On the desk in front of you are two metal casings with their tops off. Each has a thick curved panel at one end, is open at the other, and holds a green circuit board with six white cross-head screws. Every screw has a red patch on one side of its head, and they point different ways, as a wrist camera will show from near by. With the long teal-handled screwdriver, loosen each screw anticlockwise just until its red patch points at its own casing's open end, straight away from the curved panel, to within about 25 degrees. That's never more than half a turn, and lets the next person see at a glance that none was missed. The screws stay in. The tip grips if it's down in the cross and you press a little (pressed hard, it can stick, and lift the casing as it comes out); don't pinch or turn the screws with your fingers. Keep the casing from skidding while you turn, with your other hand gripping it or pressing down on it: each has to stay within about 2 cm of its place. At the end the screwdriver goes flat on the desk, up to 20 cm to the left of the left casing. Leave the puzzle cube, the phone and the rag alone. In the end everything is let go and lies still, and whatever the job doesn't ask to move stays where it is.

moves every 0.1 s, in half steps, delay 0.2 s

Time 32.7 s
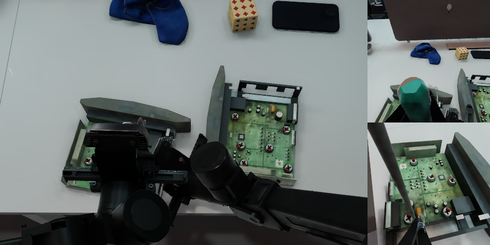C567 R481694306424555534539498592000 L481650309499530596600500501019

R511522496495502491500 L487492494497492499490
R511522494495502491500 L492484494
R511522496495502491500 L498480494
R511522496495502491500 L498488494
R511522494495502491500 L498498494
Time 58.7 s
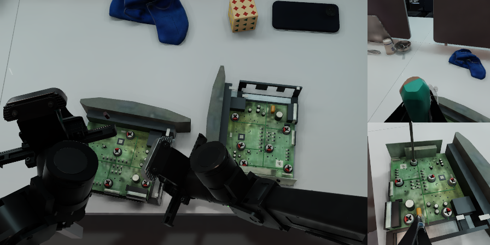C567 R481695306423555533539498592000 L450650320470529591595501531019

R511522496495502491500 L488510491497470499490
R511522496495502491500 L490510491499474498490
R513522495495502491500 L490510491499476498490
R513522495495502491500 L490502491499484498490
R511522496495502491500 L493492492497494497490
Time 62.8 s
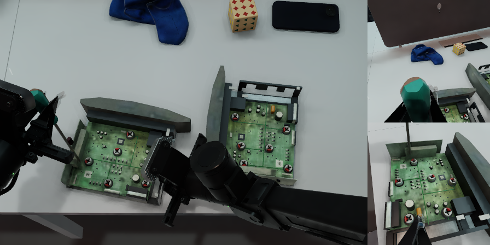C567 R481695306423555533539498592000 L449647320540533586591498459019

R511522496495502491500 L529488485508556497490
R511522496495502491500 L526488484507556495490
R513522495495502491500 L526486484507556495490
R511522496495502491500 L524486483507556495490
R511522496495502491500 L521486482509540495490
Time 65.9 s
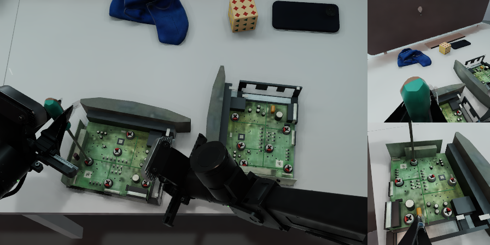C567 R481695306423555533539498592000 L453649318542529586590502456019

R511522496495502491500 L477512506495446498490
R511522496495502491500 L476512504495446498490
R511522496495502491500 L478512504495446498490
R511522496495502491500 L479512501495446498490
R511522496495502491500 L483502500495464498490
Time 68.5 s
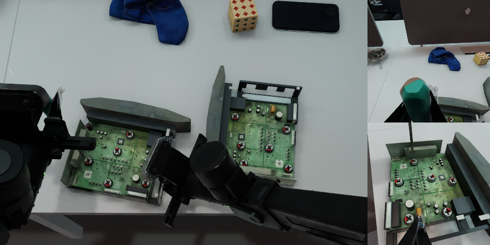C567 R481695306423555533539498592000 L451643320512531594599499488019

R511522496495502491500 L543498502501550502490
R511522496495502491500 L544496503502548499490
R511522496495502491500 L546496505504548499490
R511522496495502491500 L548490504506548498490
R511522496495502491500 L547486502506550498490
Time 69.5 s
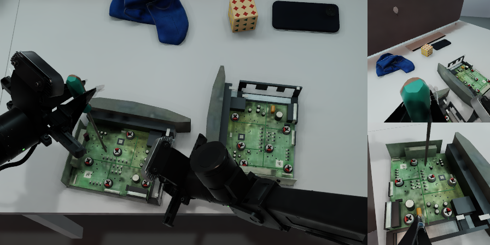C567 R481695306423555533539498592000 L463644323566533567572497431019

R511522496495502491500 L520502491504540499490
R511522496495502491500 L517502489504532499490
R511522496495502491500 L514504485504532499490
R511522496495502491500 L509504484504538499490
R511522496495502491500 L509506484501532497490
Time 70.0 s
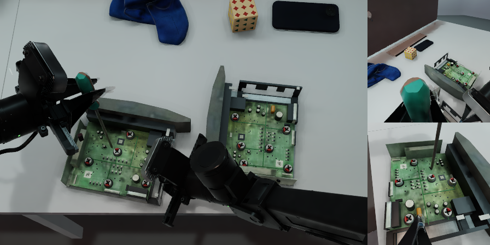C567 R481695306423555533539498592000 L466644323579532552555498417019

R511522496495502491500 L510506481501536496490
R511522496495502491500 L510500481502542495490
R511522496495502491500 L508502482501532496490
R511522496495502491500 L508498480501518496490
R511522496495502491500 L507490485502510495490
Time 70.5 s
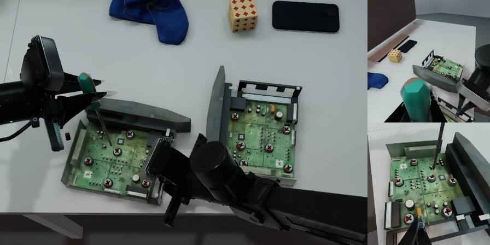C567 R481695306423555533539498592000 L466647323589533532534498406019

R513522495495502491500 L506490487502508493490
R513522495495502491500 L507492489499506492490
R511522496495502491500 L507492489499506492490
R511522496495502491500 L504494492501504496490
R511522496495502493500 L502496495
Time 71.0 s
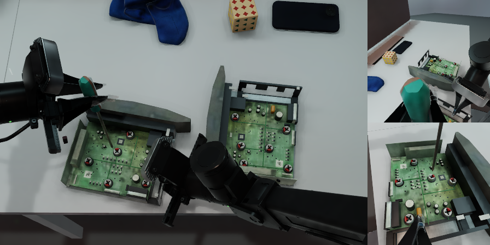C567 R481695306423555533539498592000 L466647322591532528530498405019

R511522496495502493500
R513522495495502491500
R513522495495502491500
R513522495495502491500
R511522496495502491500
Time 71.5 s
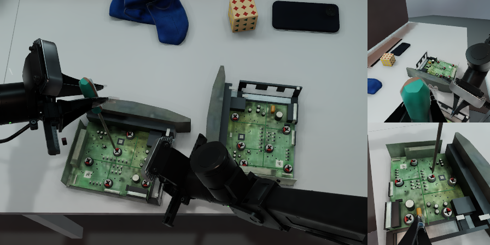C567 R481695306423555533539498592000 L467646321591530527529498404019

R511522496495502491500 L499506498
R511522496495502491500 L499510498
R511522496495502491500 L500514500
R513522495495502491500 L498518501
R511522496495502491500 L499518503
R511522496495502491500 L499522503
R511522496495502491500 L498516505498482501490
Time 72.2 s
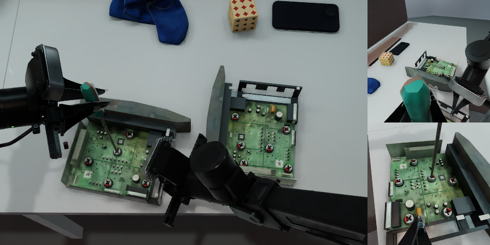C567 R481695306423555533539498592000 L467649320592530526528498404019

R511522496495502491500 L494512508499464503490
R511520496495502491500 L492514518496452506490
R513522495495502491500 L489514523492448503490
R513522495495502491500 L487514524492444503490
R511522496495502493500 L487514522492444503490
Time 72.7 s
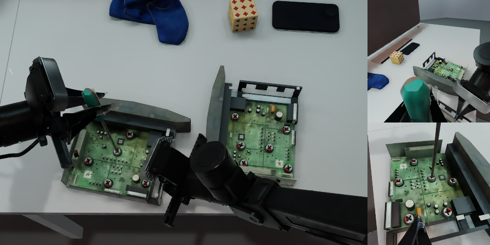C567 R481695306423555533539498592000 L467649320585528545547501412019

R511522496495502493500 L484514521492444501490
R513522495495502491500 L484514521492446501490
R513522495495502491500 L483514519492446501490
R511522496495502491500 L482514515492446501490
R511522496495502491500 L479516514493446498490
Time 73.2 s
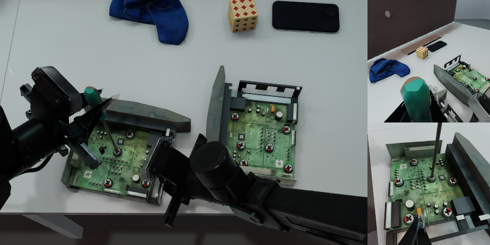C567 R481695306423555533539498592000 L468649322565529570573501432019

R513522495495502491500 L479516512493446498490
R511522496495502491500 L479514512493446498490
R511522496495502491500 L480516509493446498490
R511522496495502491500 L479514507494446500490
R513522495495502491500 L481512505494448500490
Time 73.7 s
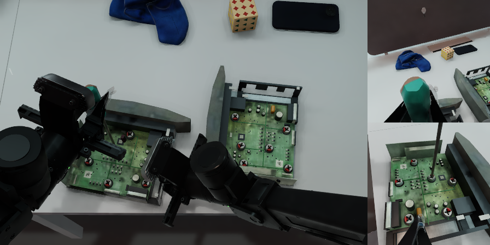C567 R481695306423555533539498592000 L467649323535529589593501463019

R513522495495502491500 L480514503496448499490
R511522496495502491500 L479514501496448499490
R511522496495502491500 L480514499496450499490
R513522495495502491500 L482514498496450499490
R511522496495502491500 L486504497496468499490
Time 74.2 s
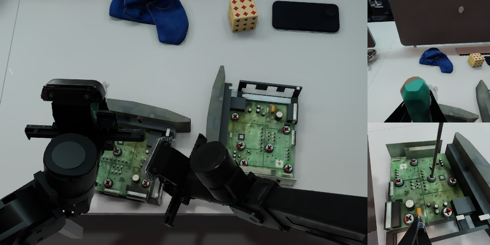C567 R481695306423555533539498592000 L465649325496529596600501504019

R511522496495502491500 L490494495498486501490
R513522495495502491500 L494486496
R511522496495502491500 L497478499
R511522496495502491500 L494482500
R511522496495502491500 L492490501501494502490
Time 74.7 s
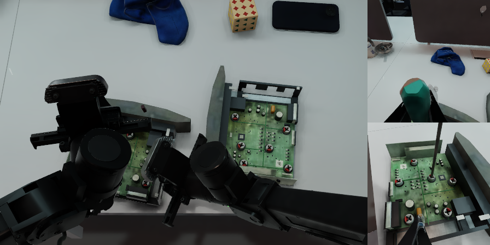C567 R481695306423555533539498592000 L465648325486531594599500515019

R513522495495502491500 L492494501501492502490
R513522495495502491500 L490494501503492501490
R511522496495502491500 L489494500503492503490
R511522496495502491500 L489494500503494503490
R513522495495502491500 L489494500503494503490
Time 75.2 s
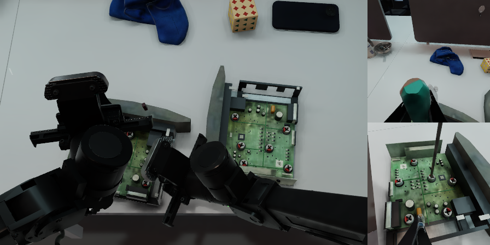C567 R481695306423555533539498592000 L465647325486532594599500515019

R513522495495502491500 L494496500
R511522496495502491500 L496496501
R511522496495502491500
R513522495495502491500
R513522495495502491500
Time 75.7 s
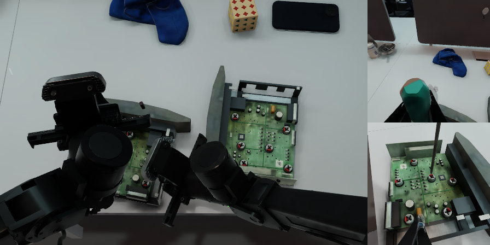C567 R481695306423555533539498592000 L464647325483531594598501518019

R511522496495502491500
R511522496495502491500 L503498501500516500490
R513522495495502491500 L504494501500532500490
R513522495495502491500 L511492502499544498490
R511522496495502491500 L518492502500548500490
R511522496495502491500 L521496499498550501490
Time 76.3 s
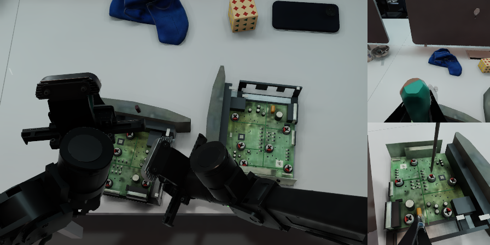C567 R481695306423555533539498592000 L464646325493531595600500507019

R513522495495502491500 L522498496499552503490
R513522495495502491500 L522500496498552501490
R511522496495502491500 L521504494500552500490
R511522496495502491500 L523504492500552500490
R513522495495502491500 L522502490500554500490
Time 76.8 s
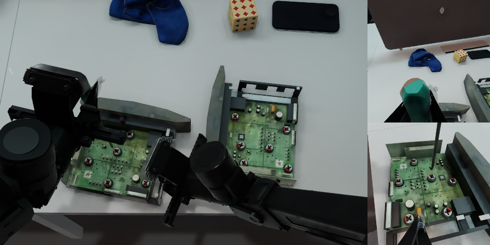C567 R481695306423555533539498592000 L464645325529532590595499470019

R513520495495502491500 L522498490500554500490
R511522496495502491500 L522498486500554500490
R511522496495502491500 L522496484502554499490
R511522496495502493500 L520496484502554499490
R513522495495502491500 L519496482501554497490
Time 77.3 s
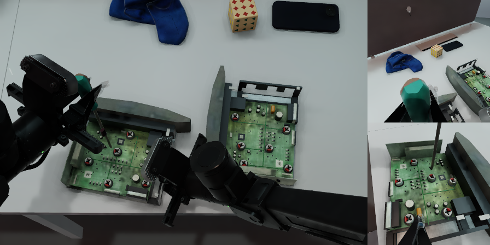C567 R481695306423555533539498592000 L465646324559533574579499438019

R513522495495502491500 L519496481501554497490
R513522495495502491500 L518498479501552497490
R511522496495502491500 L515498478501552497490
R511522496495502491500 L515500476501554496490
R513522495495502491500 L515500476501554496490
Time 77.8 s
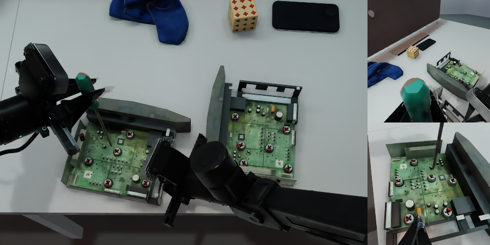C567 R481695306423555533539498592000 L465646324579533552555499417019

R511520496495502491500 L512500474499552496490
R511522496495502491500 L511498473500550494490
R513522495495502491500 L510494473499534492490
R511522496495502493500 L508490476499518490490
R511522496495502493500 L507484483500508489490
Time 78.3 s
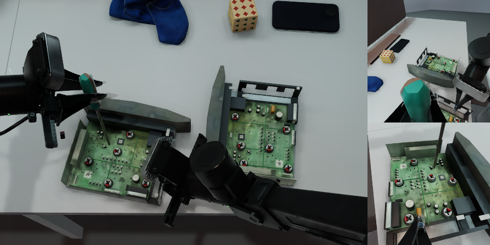C567 R481695306424555533539498592000 L466648322592535520522498402019

R513522495495502491500 L506484487499506490490
R513522495495502491500 L507486489499504490490
R513522495495502491500 L507486489496504489490
R511522496495502491500 L506490492497504492490
R511522496495502491500 L502492495
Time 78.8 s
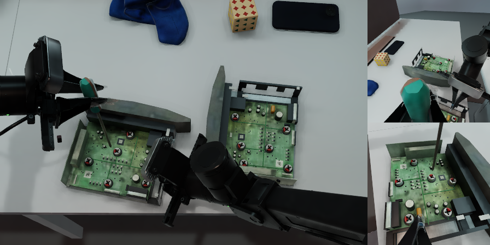C567 R481695306423555533539498592000 L466647321592534518519499402019

R513522495495502491500 L501496497
R513522495495502491500
R511522496495502491500
R511522496495502491500
R513522495495502491500 L499506498
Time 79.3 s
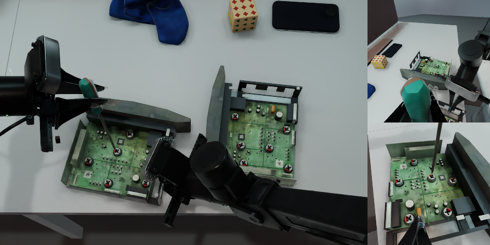C567 R481695306423555533539498592000 L467646321594531516518498402019

R511522496495502491500 L497510499
R511522496495502491500 L497516499
R513522495495502491500 L500520500
R513522495495502491500 L501522502
R511522496495502491500 L499524503
R511522496495502491500 L498516505501484502490
R513522495495502491500 L498514507499468503490
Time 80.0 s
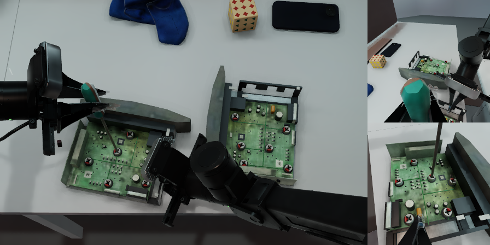C567 R481695306423555533539498592000 L467649320594530516517498402019

R513522495495502491500 L495514515496454508490
R511522496495502491500 L492514520494448506490
R511522496495502491500 L491514522493446505490
R513522495495502491500 L487514524491444503490
R513522495495502491500 L485514524492442501490
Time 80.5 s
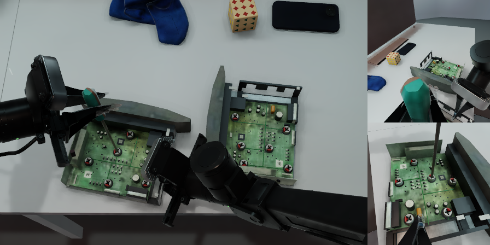C567 R481695306423555533539498592000 L468649320587529541543501409019

R511522496495502491500 L484514521492442501490
R511522496495502491500 L483514519492444501490
R513522495495502491500 L483516519492446501490
R513522495495502491500 L481516518493444498490
R511522496495502491500 L480516516493444498490
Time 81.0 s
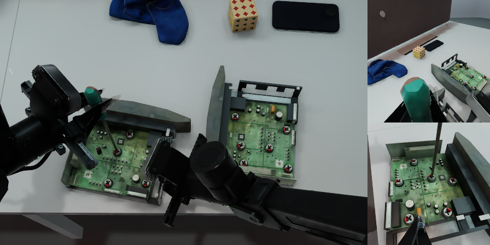C567 R481695306423555533539498592000 L468649321568529567570502429019

R511522496495502491500 L479514514493444498490
R513522495495502491500 L479516512493446498490
R513522495495502491500 L478516510493446498490
R511522496495502491500 L479516507495446498490
R511522496495502491500 L479514506495446498490
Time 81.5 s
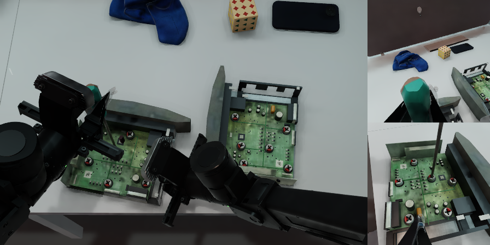C567 R481695306423555533539498592000 L467649323536529589593501462019

R513522495495502491500 L478512504495446498490
R513522495495502491500 L479512501496448499490
R511522496495502491500 L480514499497448499490
R511520496495502491500 L484504497497466499490
R513522495495502491500 L489494498497484499490
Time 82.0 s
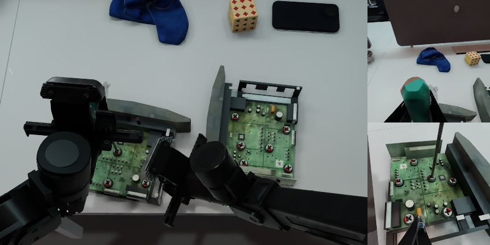C567 R481695306423555533539498592000 L466649325500530595600501500019

R513522495495502493500 L490486497498494501490
R511522496495502493500 L493478498
R511520496495502491500 L491480499502494499490
R513522495495502491500 L489488500502492499490
R513522495495502491500 L490492501504492499490
